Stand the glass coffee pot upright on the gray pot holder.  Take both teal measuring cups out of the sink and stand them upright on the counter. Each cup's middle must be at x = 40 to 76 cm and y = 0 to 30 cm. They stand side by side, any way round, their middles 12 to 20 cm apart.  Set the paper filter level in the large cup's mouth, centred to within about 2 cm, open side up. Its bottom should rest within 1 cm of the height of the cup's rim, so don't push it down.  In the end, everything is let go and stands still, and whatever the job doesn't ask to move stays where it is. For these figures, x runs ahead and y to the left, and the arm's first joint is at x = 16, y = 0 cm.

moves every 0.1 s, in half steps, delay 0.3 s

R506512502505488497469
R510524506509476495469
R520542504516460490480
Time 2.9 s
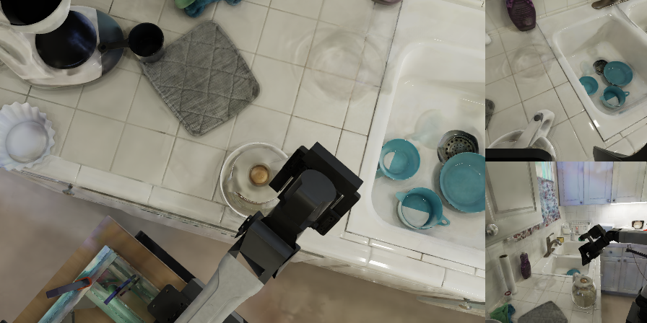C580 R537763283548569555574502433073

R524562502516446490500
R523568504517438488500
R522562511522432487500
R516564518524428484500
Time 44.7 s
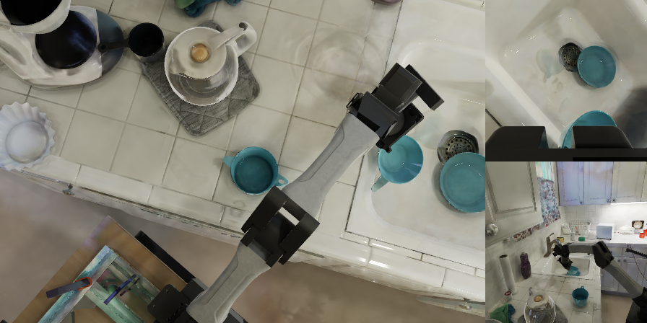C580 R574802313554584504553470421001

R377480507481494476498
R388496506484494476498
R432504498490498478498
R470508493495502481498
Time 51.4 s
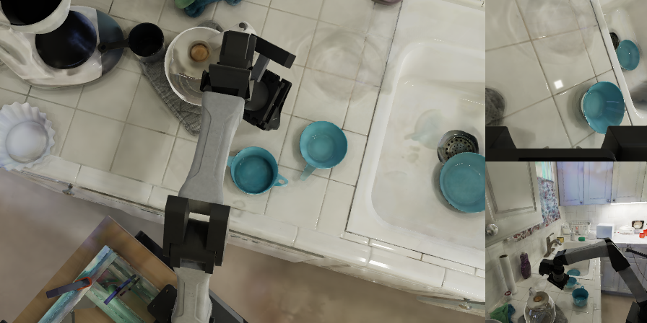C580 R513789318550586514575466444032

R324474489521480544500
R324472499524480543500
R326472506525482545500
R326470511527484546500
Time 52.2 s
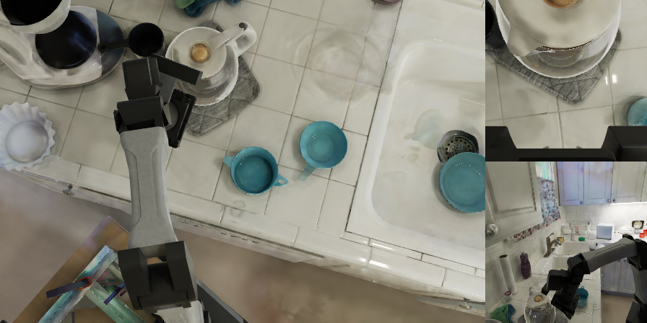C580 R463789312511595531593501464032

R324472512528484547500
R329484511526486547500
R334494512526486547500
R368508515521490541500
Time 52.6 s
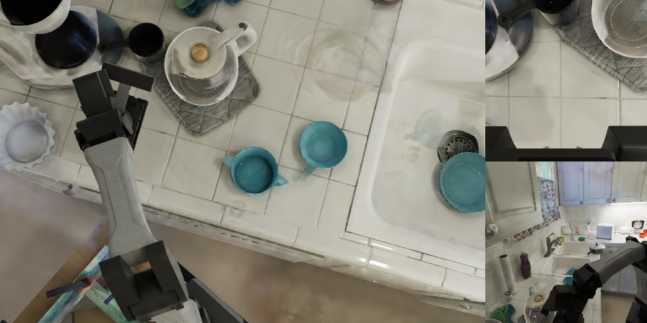C580 R437791311491592537595520475032

R399522518517492533500
R438514521512498523500
R463504519507500516500
R476490514505500512500
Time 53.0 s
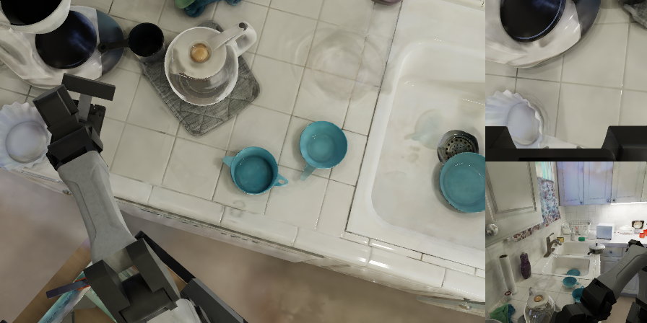C580 R417794310472586544592537486032

R480484509504500511500
R482488506504500508500
R485488503502500507500
R487490503502500507500
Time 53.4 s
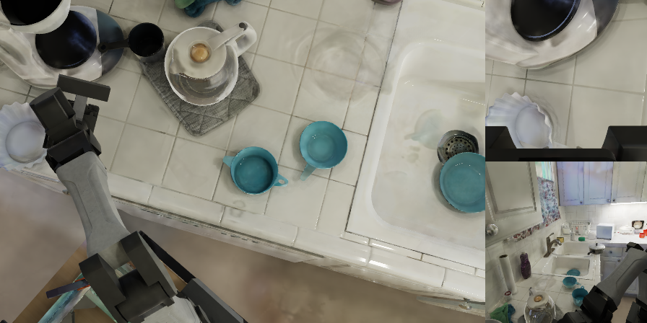C580 R415796312469583546591540487032

R490492499
R493494499
R496496499
hold
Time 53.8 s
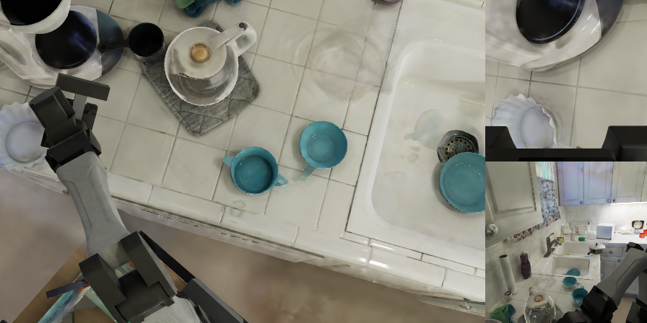C580 R413796313467582546589543487032

hold
hold
hold
R493508499500500500509
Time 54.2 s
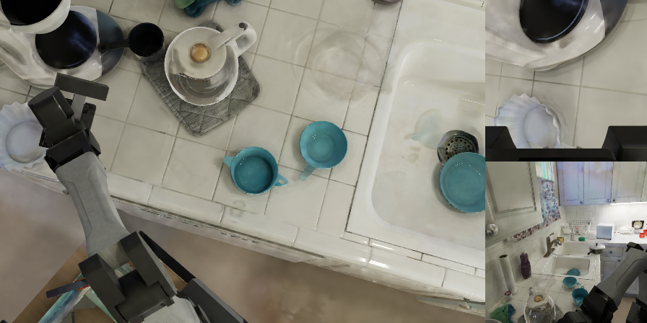C580 R413795313466582546589544487032

R484516500500500500509
R479526500500500500506
R477536502
R481546505
R483550504497504495500
R492540504498504496500
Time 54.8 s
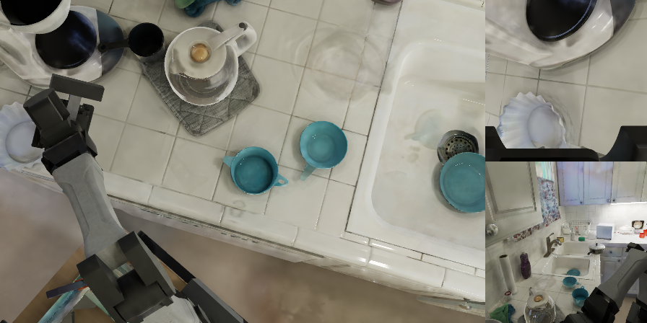C580 R409796313464581547588546489042

R495536503498504496500
R498532506501504496500
R498534509501504496500
R501532506499504494500
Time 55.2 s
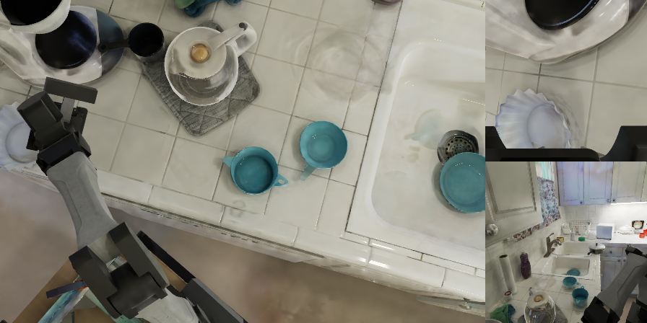C580 R406800312463581545588546489042

R502534504498504493500
R503534505498504493500
R502534507501506493500
R502534507501506493500
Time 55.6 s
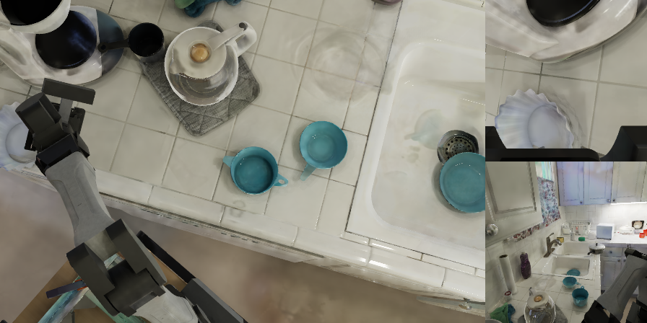C580 R404802313463581545588547489042

R503528505501504493500
R506524505499504494500
R510522506499504494500
R512520505499504494500
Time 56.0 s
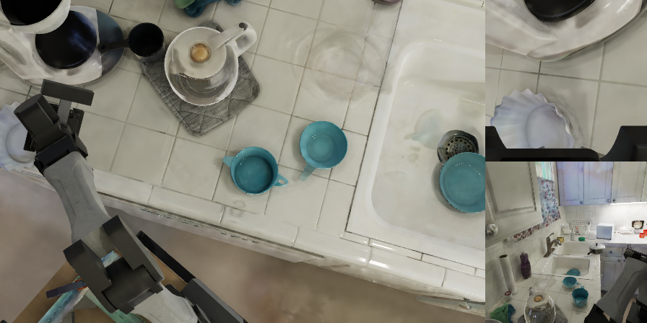C580 R403804313463581546588546489042

R512522505499504494500
R513522503498504493500
R512520502498504493500
R510514503499504494500
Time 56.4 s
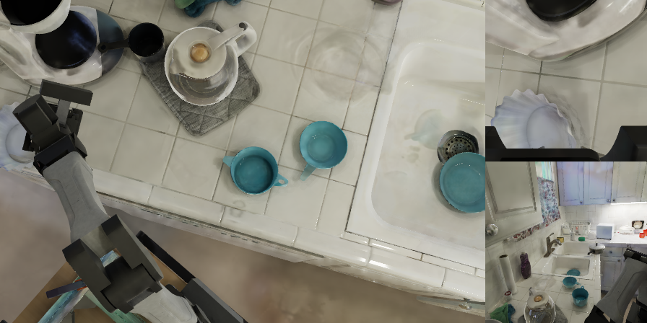C580 R402805313463581546588547489042

R507506501
R504502501
hold
hold
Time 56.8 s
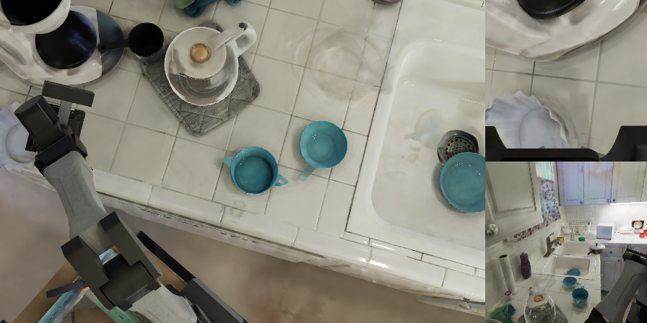C580 R404807313466582546589544488042

hold
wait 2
R500498500500500500460
R500496500500500500460
R500496500500500500472
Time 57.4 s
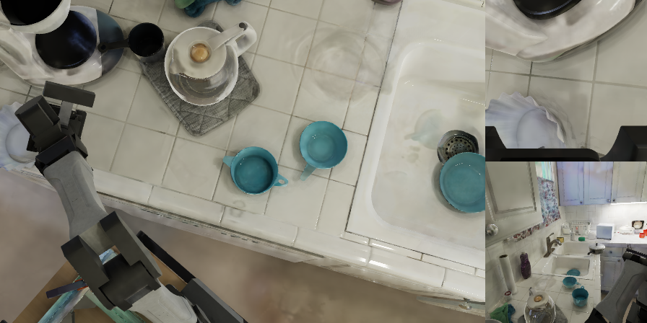C580 R404808313467582546589544487042

R500498500500500500493
hold
hold
hold
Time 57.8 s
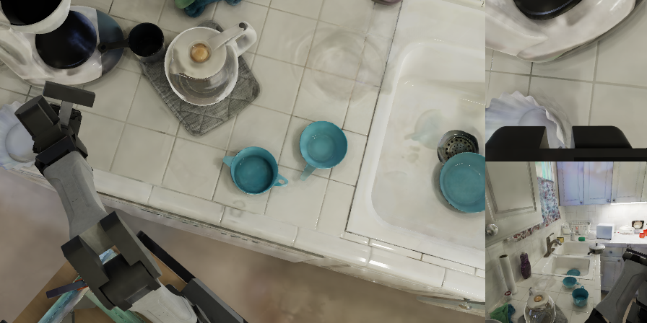C580 R404807313466582547589544487001

R504480498
R504462498500502500499
R540434489500512500499
R574408481500520500499
R611392470502528501499
R638394469503534503499
R652416465502536501499
R651438459498534499499
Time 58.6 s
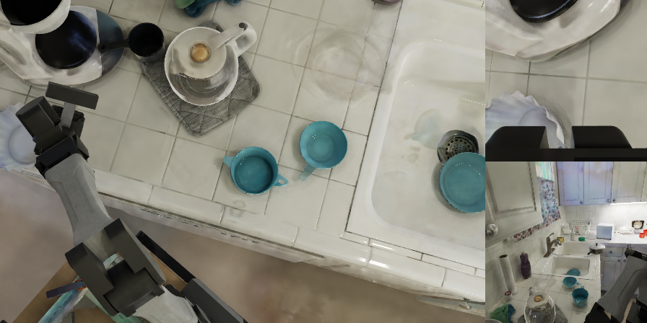C580 R410800311469582548588543482001

R650454451494532498499
R649456450496530499499
R649456450496530499499
R646458447497526500499
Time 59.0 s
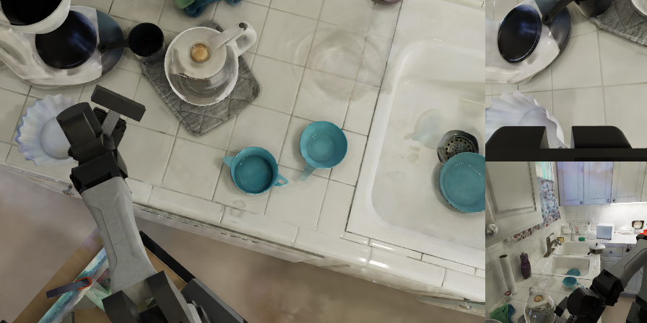C580 R434788307478581554583545466001

R643466445497524500499
R638474438497520500499
R633482437496518502499
R631486437496516502499
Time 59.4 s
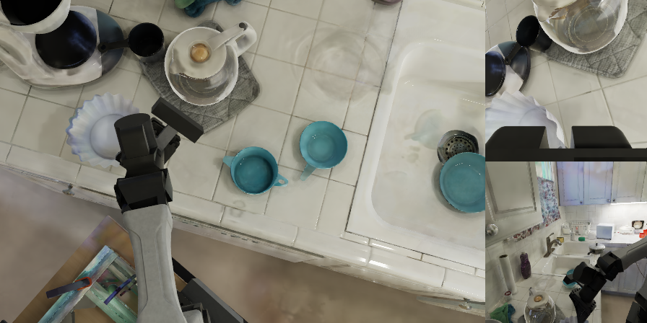C580 R457781304490581558574545450001

R627490439496514502499
R624494439497514503499
R621502442499512502499
R619504445502512501499
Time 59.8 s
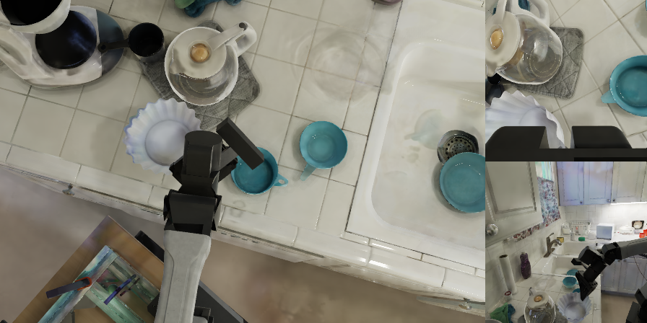C580 R486778296503581558562544435001

R611520452503510503499
R604536459503510503499
R567554476502504504499
R534558494504498501499
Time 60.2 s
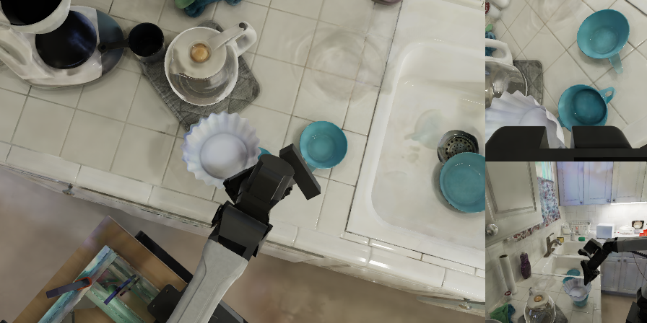C580 R507778289512582556551543426001

R509532508507492498499
R504508514511490496499
R506492518512492495499
R503492515509492495499
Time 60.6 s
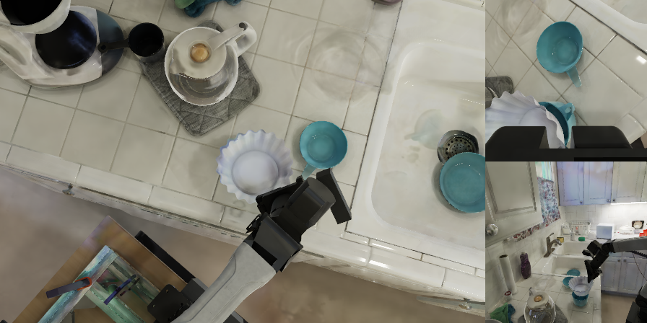C580 R517788282514585551543541420001

R501494511508492496499
R499496510508492496499
R499496507507494498499
R499498504
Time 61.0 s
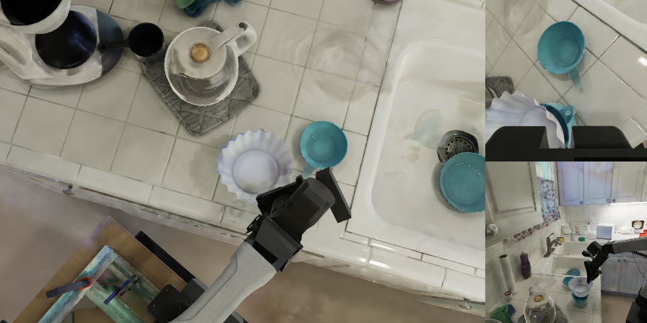C580 R518788283514583553545543421001

R500496503
hold
hold
hold
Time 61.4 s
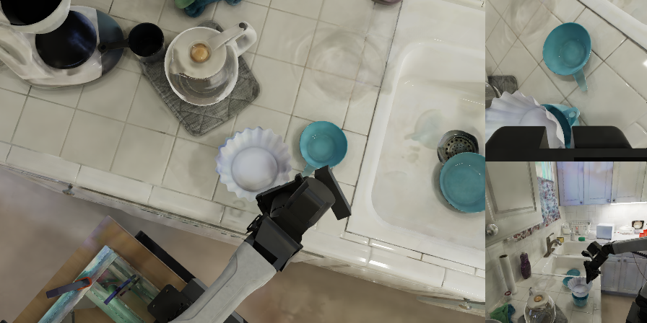C580 R518788285513582556547544424001

hold
R500508497
R500514497
R500518497
R503512500
R506510502
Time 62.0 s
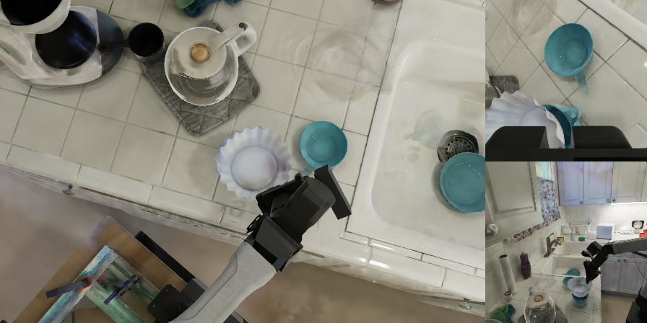C580 R518789285513582556547545424001

R505512504
R503516503
R503514500
R504508501
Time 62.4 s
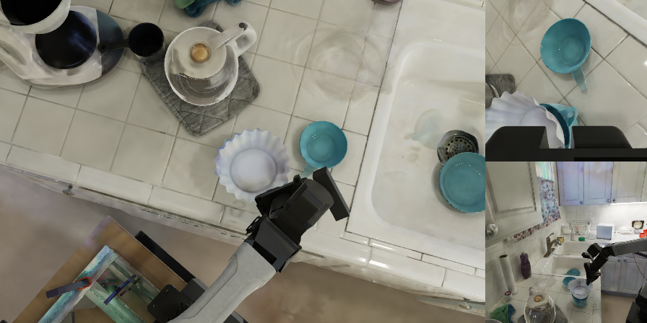C580 R518791284513582556547545424001

R503504503
R503504503
R503504500
R503504500
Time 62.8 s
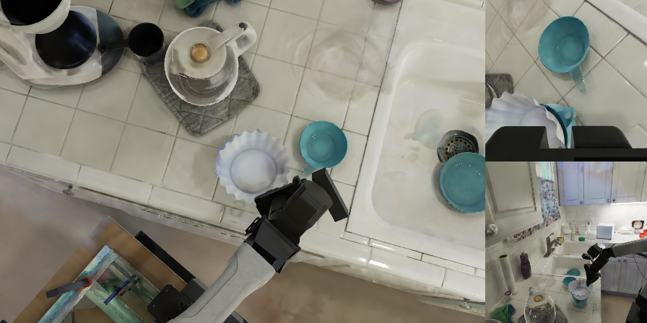C580 R518792284513581557548545424001

R501504498
R501504498
R501504498
R501504498
R500504500
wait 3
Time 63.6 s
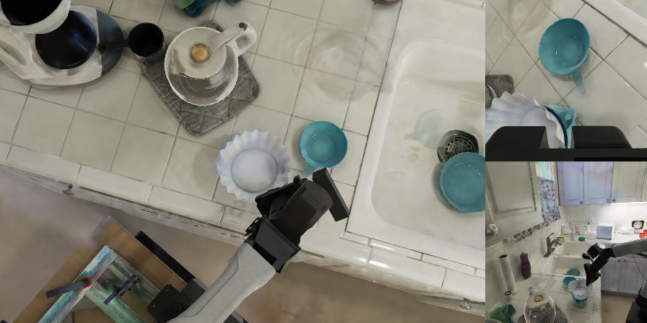C580 R518792285514581557548545424001

hold
R500500500500500500540
R500500500500500500540
R500500500500500500537
R500500500500500500516
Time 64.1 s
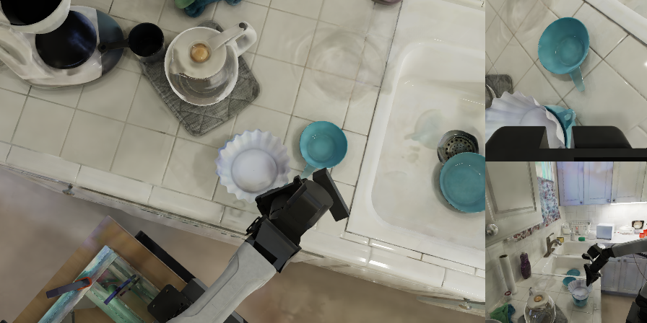C580 R518793285513581556547545424008

hold
hold
hold
R506480490
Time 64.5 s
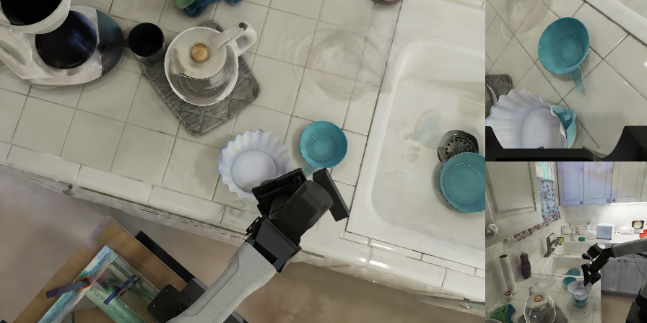C580 R518793284513581556547545424045

R513458482
R517432464
R516406456
R510394441503494497500
R499394429503492497500
R488410430500490500500
R480428439500490503500
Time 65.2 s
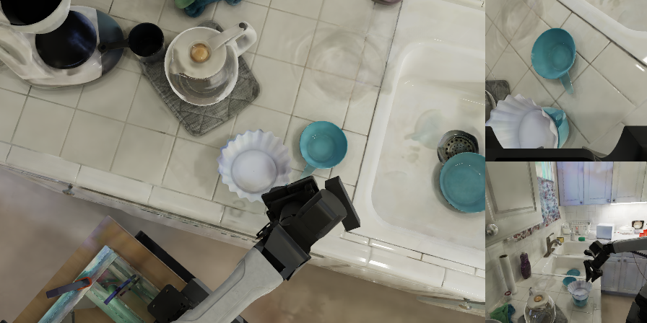C580 R523787280515582555544544422045

R474450463500488503500
R472464477500488503500
R475470489503490500500
R483468496505492497500
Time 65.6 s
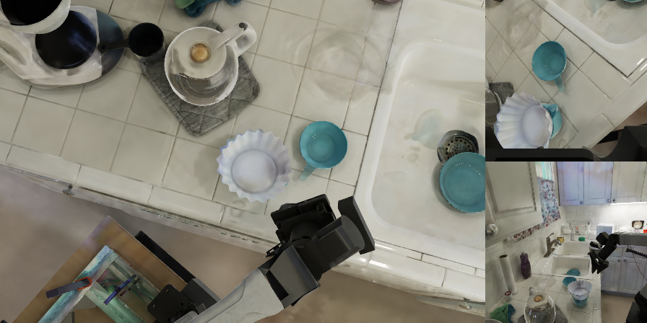C580 R526776270516582555544544421045

R488466498507494495500
R490466499505494494500
R493470499504496495500
R497480500
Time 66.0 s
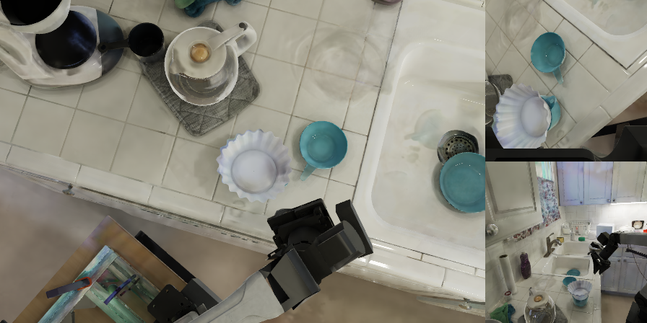C580 R523776269513583554545544422045

R496494499
R497502497
hold
hold
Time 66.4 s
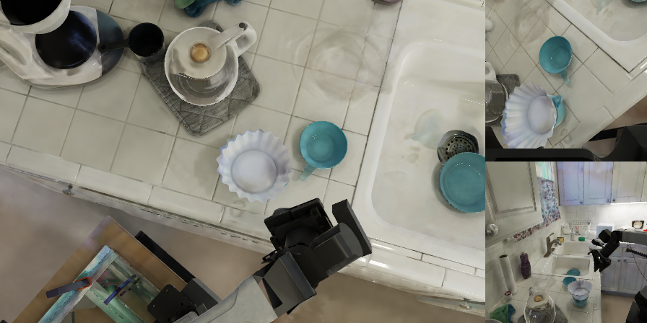C580 R523772269514581556548544424045

hold
hold
hold
hold
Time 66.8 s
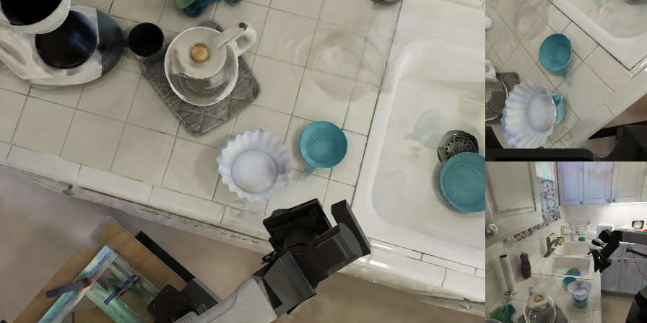C580 R522772268513582556547544424045

hold
hold
hold
hold
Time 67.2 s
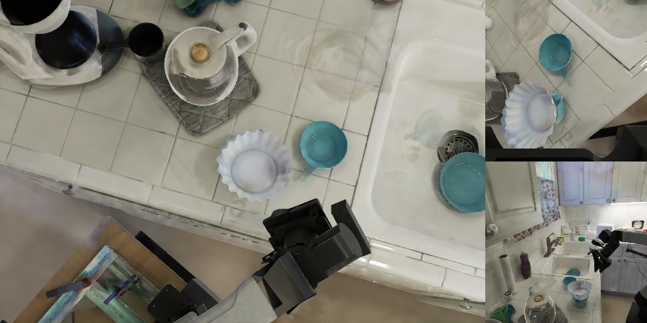C580 R522772268513582556547544424045

hold
hold
hold
hold
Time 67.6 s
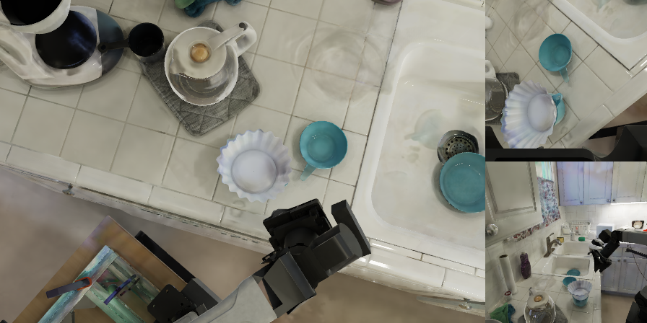C580 R522772268513582556547544424045

hold
hold
hold
hold
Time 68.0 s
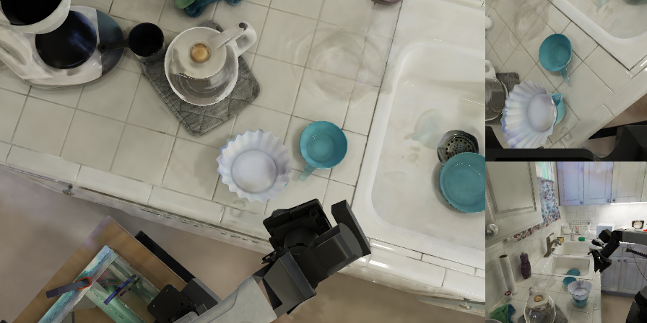C580 R522772268513582556547544424045

done
